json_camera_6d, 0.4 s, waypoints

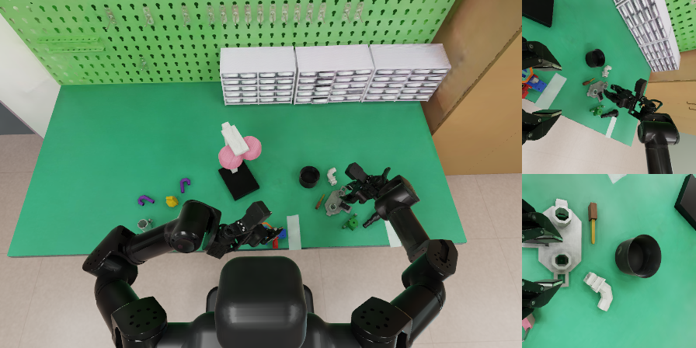R 345 78 1301, -42 14 90, 56 -74 37, 51. L 39 152 996, 67 -11 74, 55 74 -38, 53. Camera 1248, 0 -45 -89
{"right": {"position": [0.345, 0.078, 1.301], "rotation": [-0.719, -0.654, -0.233, 0.556, -0.744, 0.370], "gripper": 0.051}, "left": {"position": [0.039, 0.152, 0.996], "rotation": [0.504, -0.660, -0.556, 0.550, 0.742, -0.383], "gripper": 0.053}}

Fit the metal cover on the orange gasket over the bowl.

{"right": {"position": [0.336, 0.082, 1.321], "rotation": [-0.723, -0.651, -0.231, 0.554, -0.746, 0.370], "gripper": 0.052}, "left": {"position": [0.039, 0.152, 0.996], "rotation": [0.504, -0.661, -0.556, 0.551, 0.742, -0.383], "gripper": 0.052}}
